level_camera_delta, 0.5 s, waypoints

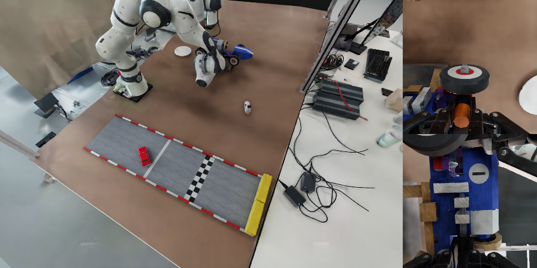R 128 741 1178, 40 1 92, 1 -100 0, 18. L -9 727 1237, 10 97 23, -91 0 41, 23. Camera 869, -1 83 56, 100 2 0

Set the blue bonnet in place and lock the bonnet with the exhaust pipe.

R478499510499501498482 L501502498500500500477
